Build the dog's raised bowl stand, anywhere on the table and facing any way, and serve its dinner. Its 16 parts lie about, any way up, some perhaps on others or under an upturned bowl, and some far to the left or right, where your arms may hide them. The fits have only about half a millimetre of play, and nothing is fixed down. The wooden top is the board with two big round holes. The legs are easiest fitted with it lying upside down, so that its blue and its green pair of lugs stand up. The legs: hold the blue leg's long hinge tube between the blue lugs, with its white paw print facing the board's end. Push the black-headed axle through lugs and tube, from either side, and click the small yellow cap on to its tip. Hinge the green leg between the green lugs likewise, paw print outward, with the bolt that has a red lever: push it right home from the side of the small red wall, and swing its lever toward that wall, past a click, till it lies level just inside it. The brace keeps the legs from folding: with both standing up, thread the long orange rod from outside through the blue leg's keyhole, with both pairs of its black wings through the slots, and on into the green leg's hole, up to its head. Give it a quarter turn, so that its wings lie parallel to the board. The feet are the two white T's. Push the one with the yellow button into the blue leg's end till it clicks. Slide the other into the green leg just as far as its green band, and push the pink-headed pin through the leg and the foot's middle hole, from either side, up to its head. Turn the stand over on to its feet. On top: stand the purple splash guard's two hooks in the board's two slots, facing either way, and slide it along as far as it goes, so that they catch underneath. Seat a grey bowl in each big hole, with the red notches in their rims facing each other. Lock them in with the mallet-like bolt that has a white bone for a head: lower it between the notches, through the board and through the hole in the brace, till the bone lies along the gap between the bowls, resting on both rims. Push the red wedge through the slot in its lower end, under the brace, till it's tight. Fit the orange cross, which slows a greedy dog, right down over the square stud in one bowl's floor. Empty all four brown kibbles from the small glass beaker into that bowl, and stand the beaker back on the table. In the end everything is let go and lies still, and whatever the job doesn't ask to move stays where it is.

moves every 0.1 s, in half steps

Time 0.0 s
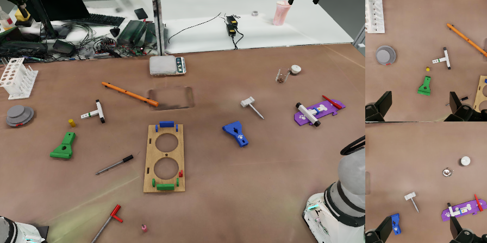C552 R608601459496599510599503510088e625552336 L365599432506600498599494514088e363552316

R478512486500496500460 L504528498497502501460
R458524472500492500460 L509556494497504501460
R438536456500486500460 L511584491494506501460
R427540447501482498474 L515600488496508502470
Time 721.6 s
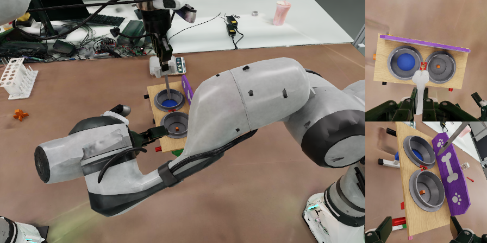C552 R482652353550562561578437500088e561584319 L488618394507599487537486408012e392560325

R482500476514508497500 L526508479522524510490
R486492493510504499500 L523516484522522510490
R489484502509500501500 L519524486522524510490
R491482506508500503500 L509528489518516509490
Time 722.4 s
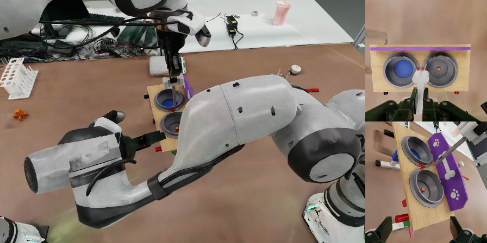C552 R480651351552558562577437494088e557590316 L494624389500600497524497403012e394560322

L490514512509502501490
L490514512507502500490
R502502504 L488510511506502502490
L486506510506500502490
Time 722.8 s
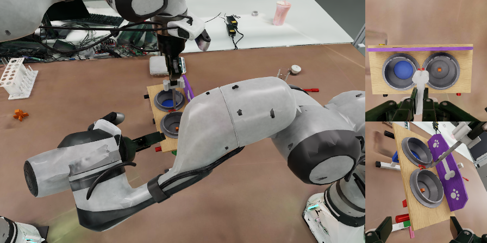C552 R480652351552558563577437494088e556590315 L494627389500600497523497403012e394560322

L489500509506500502490
L491496511506500502490
L491494511506500502490
L491494511506500502490
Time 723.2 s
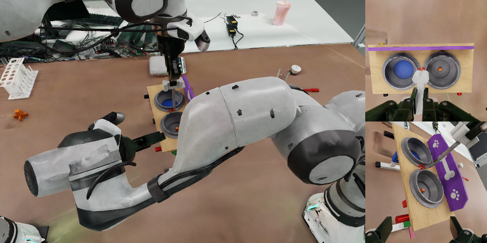C552 R480652352552558563577437494088e556590315 L493627389500600498523498403012e394560322

L492496509
L494498506
L496500502
hold
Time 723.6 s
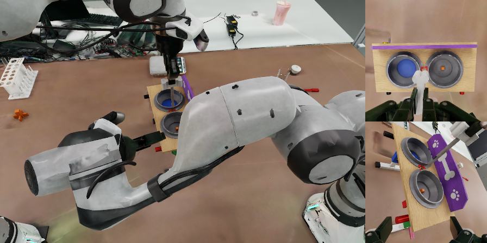C552 R480652352553558563577437493088e556590315 L492627390499600500523500403012e393559321

hold
hold
hold
hold
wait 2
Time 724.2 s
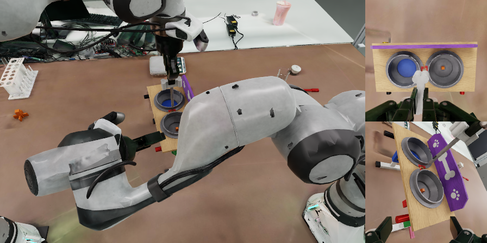C552 R480652352552558563577437494088e556590316 L492627390499600500523500403012e393559321

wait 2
L503506502
L503514502
L503520502
L503524502
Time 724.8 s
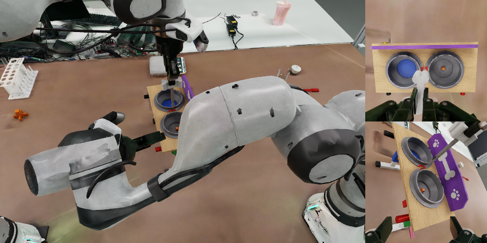C552 R480652352552558562577437494088e556590316 L492628391499600500523500403012e393559321

L503522502
L503522502
L503522502
L503520502
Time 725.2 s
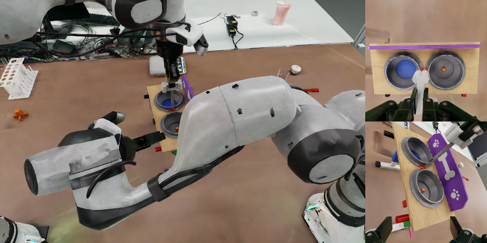C552 R480652352552558562577437494088e556590316 L492630391499600500523501403012e393559321

L503516502
L503510502
L503508502
L503506502
L503506502
L503504502
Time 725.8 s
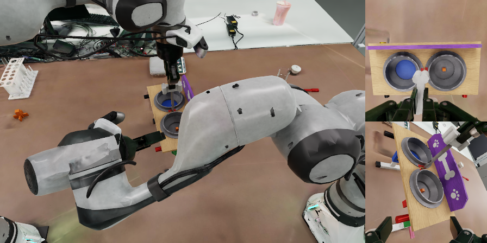C552 R480652352552558562577437494088e556590316 L492632391499600500523501403012e393559321

L503504502
L503502502
hold
hold
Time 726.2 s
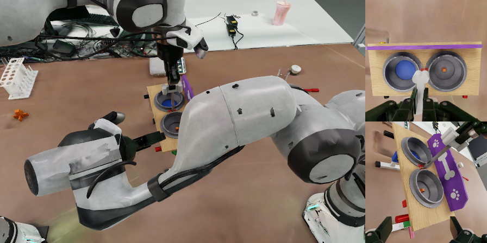C552 R480652352552558562577437494088e556590316 L492633391499600500523500403012e393559321

L502498501
L502496501
L502496501
L503496499
L503496499
L503498499
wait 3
L501502498499498502490
L501506498
L501510498
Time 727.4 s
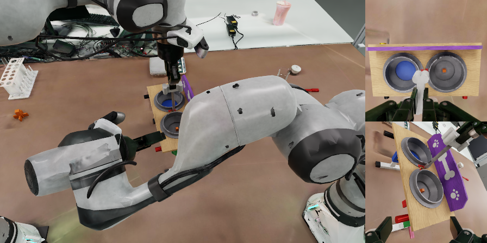C552 R480652352552558563577437494088e557590316 L493633391499600500523500403012e393559321

L499512497
L498512499
L498514499
L498514499
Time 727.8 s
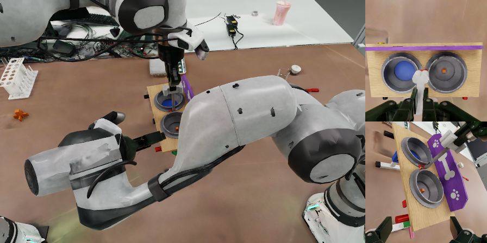C552 R480652352552558563577437494088e557590316 L493634391499600499524500403012e394560322

L498514499
L498516499
L498518499
L498514499
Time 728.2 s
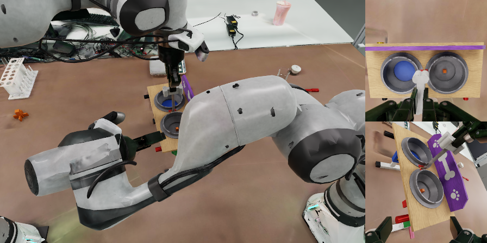C552 R480652352552558563577437494088e557590316 L493635391498600499524500403012e394560323

L499512497
L499510497
L498508496
L498508496
L498508496
L498506496
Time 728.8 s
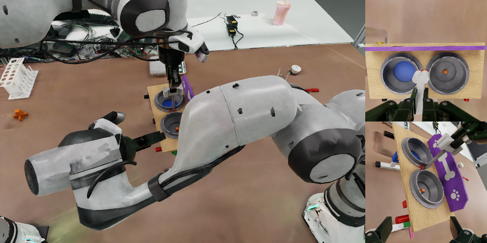C552 R480652352552558563577437494088e557590316 L493637391498600499524500403012e394560323

L498504496
L497500498
L497498498
L497494498
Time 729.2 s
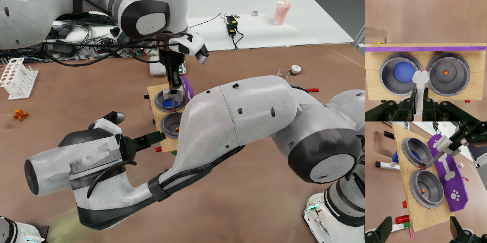C552 R480652352552558563577437494088e557590316 L493638391499600499524500403012e394560323

L497494498
L497494498
L496494499
L496496499
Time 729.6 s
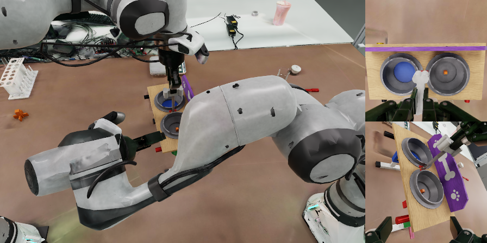C552 R480652352552558563577437494088e557590316 L493637391499600500524500403012e394560322

hold
L497502498
L497504498
L498504499
hold
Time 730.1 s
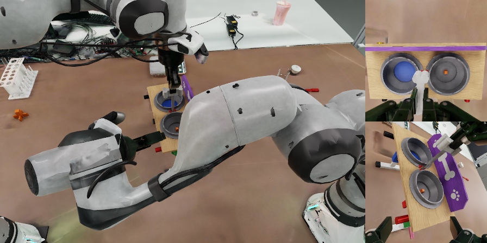C552 R480652352552558563577437494088e557590316 L493637391499600500524501403012e393560322

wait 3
L500506500
L500512500
L500520500
L500524500
L500528500
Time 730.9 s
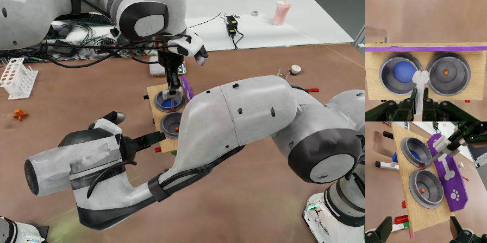C552 R480652352552558563577437494088e557590316 L492639390499600500524500403012e393560322

L502528501
L502522501
L503520502
L502522504
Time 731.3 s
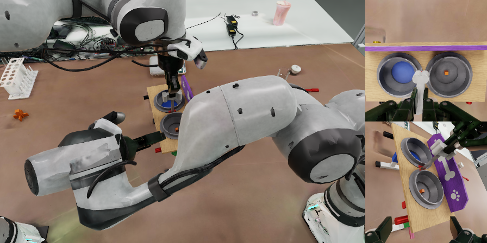C552 R480652352552558562577437494088e557590316 L492641390498600500524500403012e393560322

L504518505498500499490
L504522505
L504522505
L505522503
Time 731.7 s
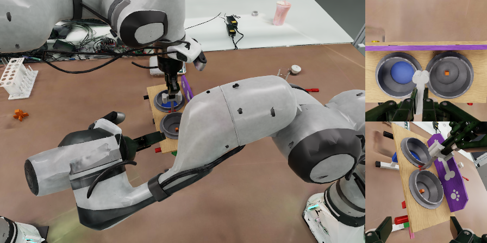C552 R480652352552558562577437494088e557590316 L492643390499600500524500403012e393560322

L505518503
L507514504
L507510504
L507510504
